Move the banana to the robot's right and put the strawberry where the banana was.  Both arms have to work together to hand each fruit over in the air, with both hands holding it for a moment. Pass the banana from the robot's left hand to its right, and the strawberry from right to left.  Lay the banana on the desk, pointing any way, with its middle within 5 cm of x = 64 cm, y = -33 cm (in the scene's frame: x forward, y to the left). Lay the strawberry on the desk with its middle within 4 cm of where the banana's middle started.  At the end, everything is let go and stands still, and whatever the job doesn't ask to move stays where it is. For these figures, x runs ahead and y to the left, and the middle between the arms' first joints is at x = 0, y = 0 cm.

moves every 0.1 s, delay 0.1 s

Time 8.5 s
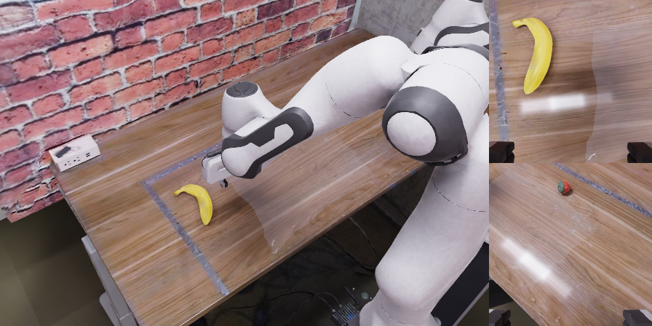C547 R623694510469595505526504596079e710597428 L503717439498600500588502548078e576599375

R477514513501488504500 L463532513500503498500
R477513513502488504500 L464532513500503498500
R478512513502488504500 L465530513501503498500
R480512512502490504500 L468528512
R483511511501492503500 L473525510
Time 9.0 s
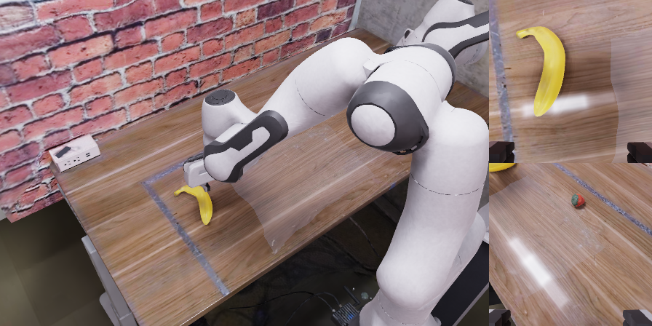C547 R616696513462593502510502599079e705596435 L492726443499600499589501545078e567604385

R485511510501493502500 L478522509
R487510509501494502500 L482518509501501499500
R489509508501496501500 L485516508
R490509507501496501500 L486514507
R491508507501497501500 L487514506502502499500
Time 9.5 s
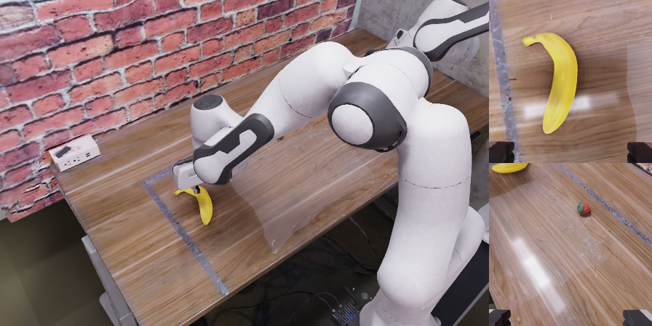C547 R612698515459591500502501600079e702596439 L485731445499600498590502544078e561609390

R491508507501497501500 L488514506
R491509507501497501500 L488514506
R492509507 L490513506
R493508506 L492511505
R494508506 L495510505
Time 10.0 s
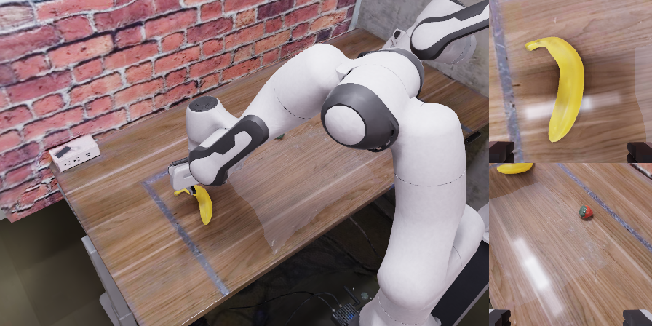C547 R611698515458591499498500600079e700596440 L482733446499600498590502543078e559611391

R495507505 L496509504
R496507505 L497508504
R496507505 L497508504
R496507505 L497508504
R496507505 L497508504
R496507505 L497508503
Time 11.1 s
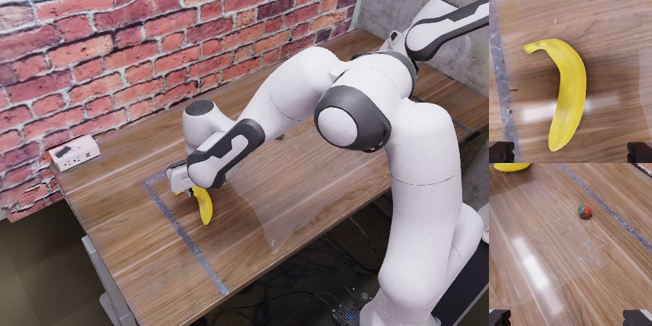C547 R609700517458591499497500600079e697596442 L481735447500600500590500543078e557613393

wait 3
L498505506
L496510512
L491520521500501500500
L487530528
L485535529
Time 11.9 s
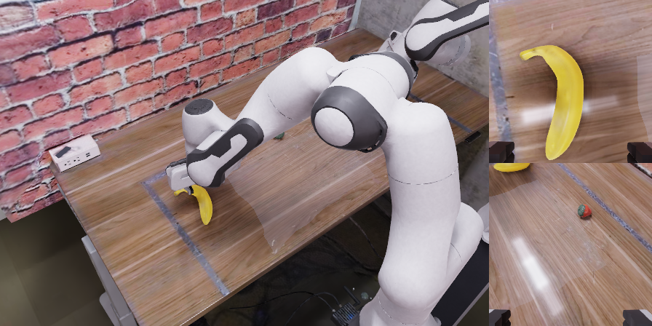C547 R609700517458591499497500600079e697596442 L480737450500600500591500542078e556615395

L486540525
L488540519499500500500
L491535513
L493526509
L495520506
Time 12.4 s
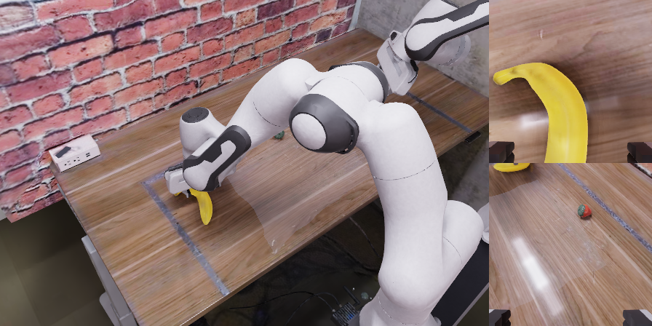C547 R609700517458591499497500600079e697596442 L477751457501600500591499540078e549624402

L496515504
L497512503
L497511503
L498511503
L498509502
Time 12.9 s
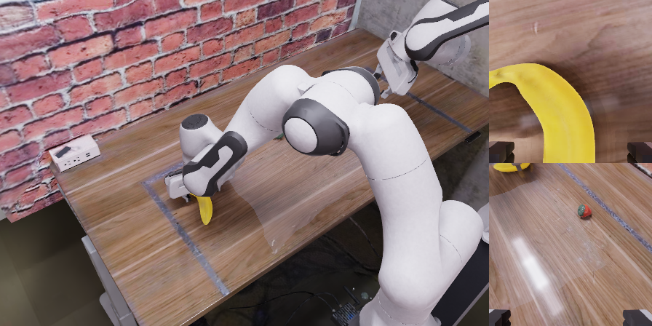C547 R609700517458591499497500600079e697596442 L477756458501600500591499541078e547629404

L498509502
L498509502
L498508502
L498505503
L498503503
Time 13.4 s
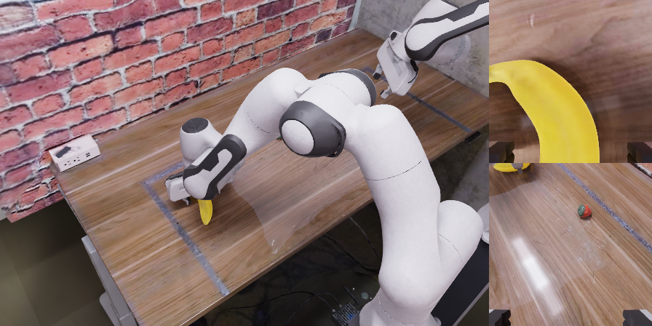C547 R609700517458591499497500600079e697596442 L477759458501600500591499541078e546630405

L498501503
L498501502
L499501502
L499501501
L499502501
L499502501
L499501501
L499501501
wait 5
L500501501500500500460
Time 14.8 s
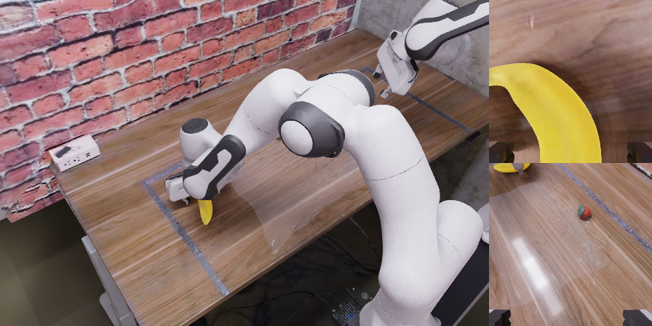C547 R609700517458591499497500600079e697596442 L476760458500600500591500541078e545631405

L500501501500500500460
L500500501500500500460
L500500500500499500472
L500500500500499500476
L500500500500499500476
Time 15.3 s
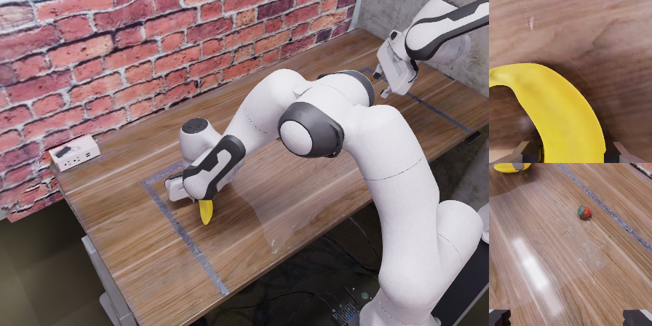C547 R609700517458591499497500600079e697596442 L476760459500600500591500541037e545631405

L500500500500500500476
R500501499499499501500 L500495500
R499501499499499502500 L500489500
R496502499499497504500 L501475500499499500490
R494502500499497505500 L503461500499498500490
R491503500499496505500 L512450502499491499490
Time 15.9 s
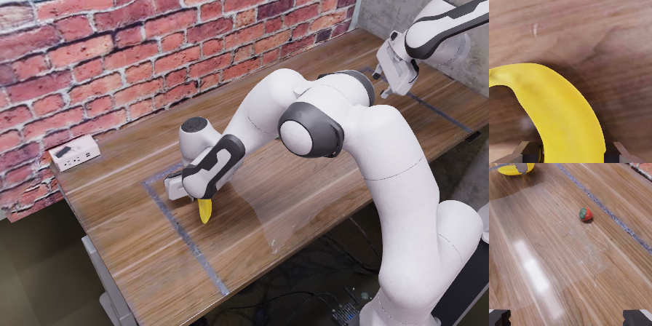C547 R609700516455589498496501600079e697596442 L475758460500600501591500541037e546630405

R489505501499496504500 L521443504498485499490
R490504502500497502500 L523453502498487499490
R488506504500497502500 L533461503498485499490
R486507506499497502500 L541469504497483499490
R486508507 L540476502497484499490
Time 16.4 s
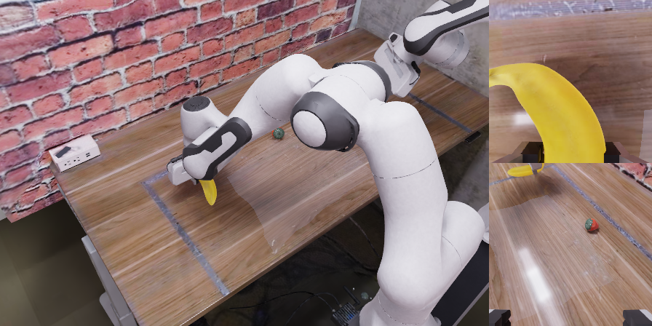C547 R607700515449586495492501600079e697596443 L477745465499600502584499554037e550624403

R485509509500497501500 L544478505497482499490
R482510509499497501500 L546478506498481499490
R483510509499497501500 L542479503498483498490
R482510510499497501500 L544478504498482498490
R481510510499496501500 L545477505498480499490
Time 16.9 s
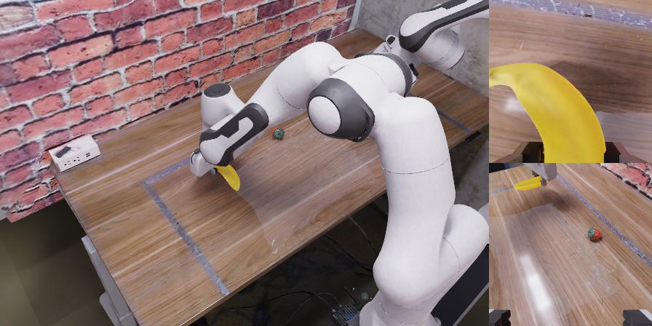C547 R603701514444582493489501599079e694596444 L491741473499600502568499573037e559620405

R482509509499496501500 L540479502498482499490
R481510509499496501500 L543478504498482499490
R481510509499496501500 L545478504498480499490
R482510509499497501500 L540480502498482498490
R482510509499496501500 L542479503498482498490
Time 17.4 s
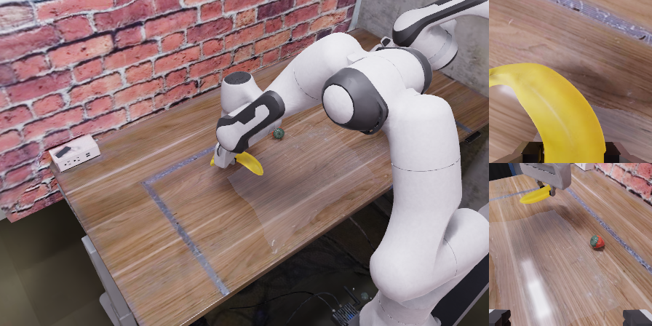C547 R599703514440579490485501599079e690596445 L504737480499600501548499588037e566617406

R481511509499496502500 L544479504498480498490
R482510509499496501500 L538480501498482499490
R481511509499496501500 L541480503498482499490
R480511508499496502500 L543480504498480499490
R481510508499497502500 L538481501498483499490
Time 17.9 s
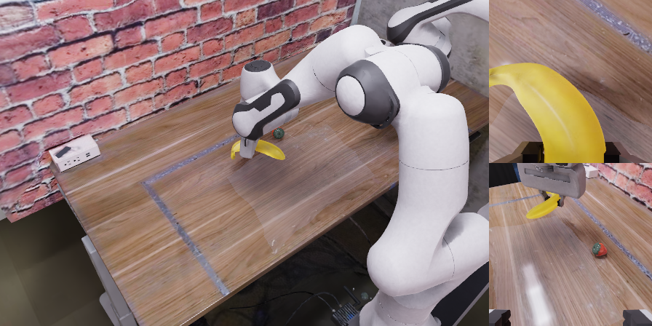C547 R595704514437576487481501598079e685597446 L517733487500600501526499597037e572615407

R481511508499496502500 L540481502498482499490
R480511508499496502500 L542481503498480499490
R482511508499496501500 L536483500498482499490
R481512508499496501500 L539483502498481499490
R480512508499496502500 L540483504498480499490
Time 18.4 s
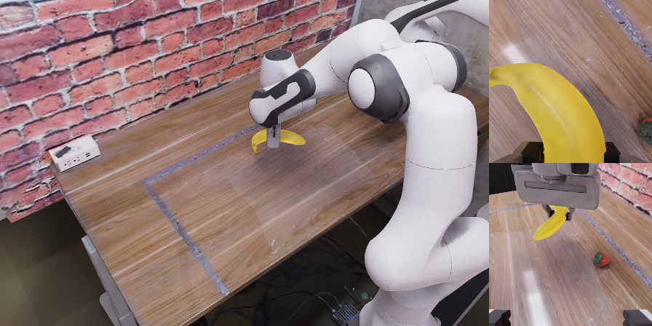C547 R591705514433573484478501598079e680598447 L530730494500600501502499600037e578613407

R482512508499496502500 L534484501498483499490
R481513508499496502500 L535484503498481499490
R480513508498495503500 L535484505498478499490
R478515507498495504500 L534485506498474499490
R477516507498495504500 L534485507499473499490
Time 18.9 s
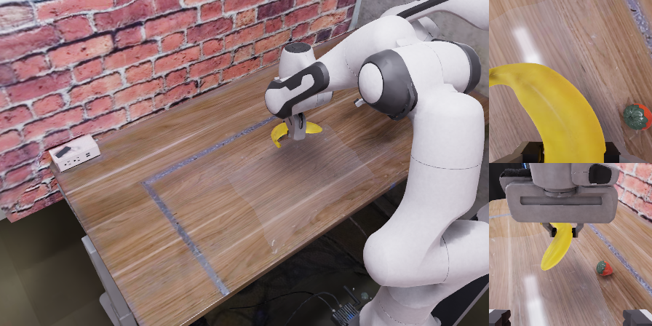C547 R587706514430569481474500597079e675599448 L543728500500600501476499597037e583613408

R475521507498495504500 L529486506499473499490
R473524506498495503500 L524488503498473499490
R470528504499496502500 L517490500498474499490
R468532501499497500500 L513492498498475499490
R468533500 L508493496498482499490
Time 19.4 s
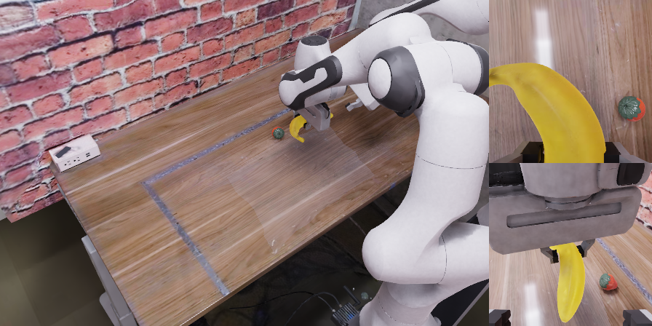C547 R580710513427564478470499595079e668602450 L553726505500600502444498583037e588613409

R470532500 L504494495497489499490
R473529501 L502495494497494499490
R479523504 L501495494497496500490
R482520504 L501495494498497500490
R484517504 L502496494
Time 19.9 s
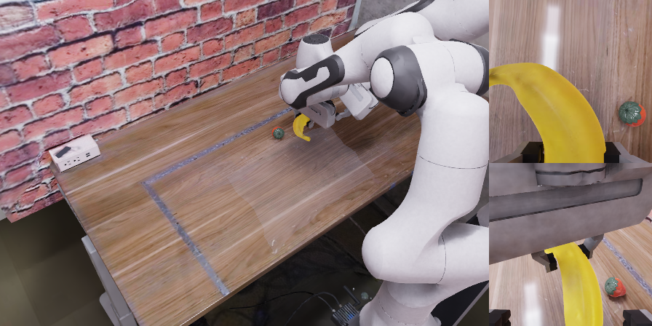C547 R573717511427565477469499595079e659605451 L554725505500600502435499576037e589613409

R484517503 L502496494
R484517503 L502496494
R484518503 L502496494
R485518503 L502496494
R485519503 L503496495
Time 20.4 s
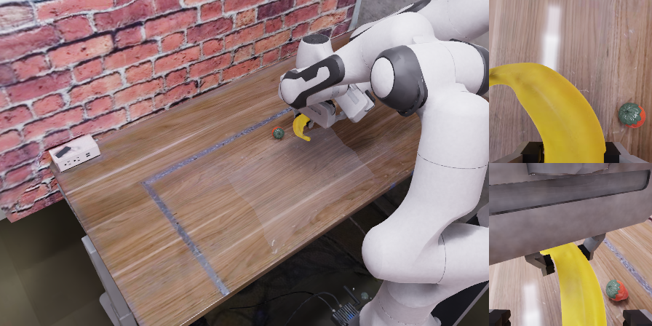C547 R570719510427564477469499595079e656607451 L554725505500600502434499575037e589613409

R487517504 L503496496
R489515504 L502497497
R490513505 L501497497
R491512505 L500497497
R491512504 L500497497
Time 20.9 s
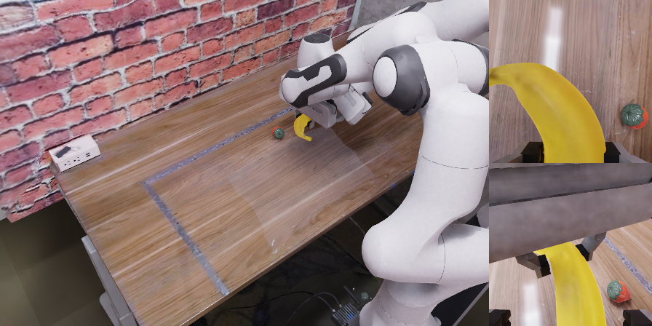C547 R568720510427565477469499595079e655608451 L555725504500600500434499575037e590613409

R491512504 L501497497
R492512504 L501497497
R492512504 L501497497
R492512504 L501497498
R492512504 L501497498
R492512504 L501497498
R492511504 L501497498
R494509504 L501497498
R497505503 L501497498
R498501502 L501497498
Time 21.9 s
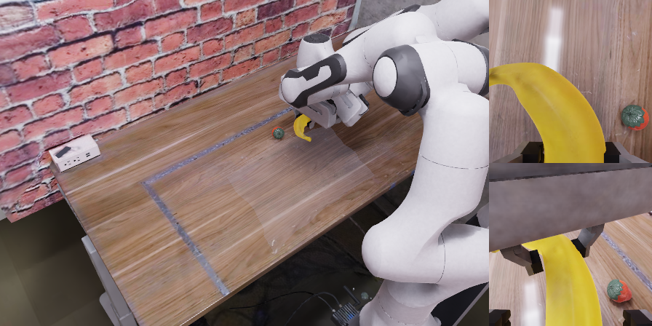C547 R567723511428565476468500595079e652610452 L555725504500600500433500575037e590613409

R499498501 L501497498
R499497500 L501499498
R500497500 L501500498
R500497499 L501501498
R500498500 L500501498
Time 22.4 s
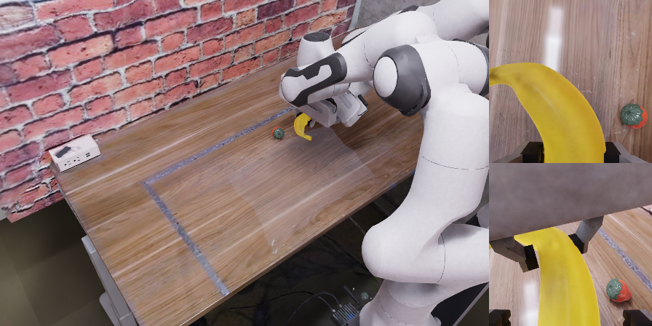C547 R566724511428565476468500595079e651611453 L555724504500600500433500575037e590612408

R500498500 L500501498
R500498499 L500501498
R500498499 L500501498
R500498499 L500501498
R500498499 L500501498
R501498499500500501460 L500501498
R501498499500500500460
R501498499500500500460
R501498499500500500472
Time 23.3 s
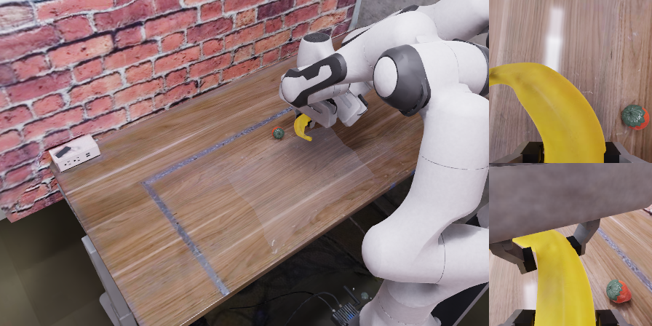C547 R566724511428565476468500595036e651610453 L555724504500600500433500574037e590612408

R501499500500500500481
R501499500500500500482
R501499500500500500482
hold
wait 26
L500501500500500500540
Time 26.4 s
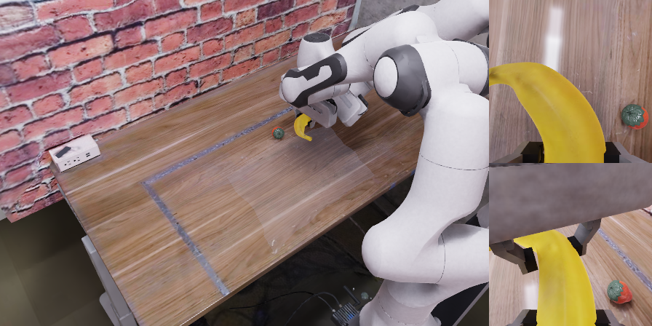C547 R566724511427564475468501595031e651610453 L555724504500600500433500575037e590612408

L500501500500500500540
L500501500500500500537
L499499502500500500515
R499500497 L499499503
R499500497 L499499504
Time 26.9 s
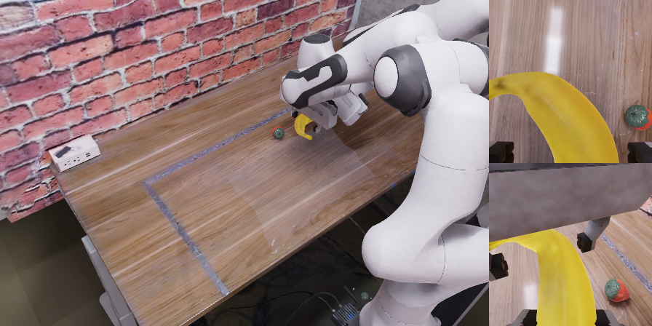C547 R567723512427564476469500595031e652610453 L555725503501600500434501575079e590612407

R498500497 L499499504
R498500497 L498493504
R498500497 L498487504
R500500499 L498476504
R502500502 L497467503
R511500514 L492466500503501501500
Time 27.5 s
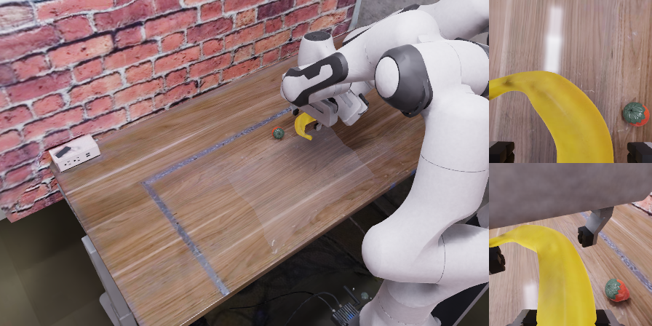C547 R567723512428565476469500595031e652610454 L556721503502600501435501576078e590610406

R520500525 L487469498506503501500
R527500535 L481480493509506501500
R531500539 L478491489511508501500
R530501540 L477498487513508500500
R520501530 L483501490510505499500
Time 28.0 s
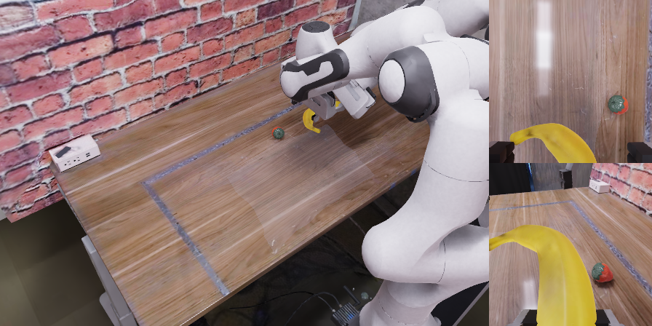C547 R576723521428566477469500595031e654610457 L552712501502600510441493580078e588606399

R518504529 L485501492511505499500
R517507530 L486500494513506498500
R520510535 L485500494515508498500
R516511531 L486500494511506499500
R518514534 L484499493511506499500
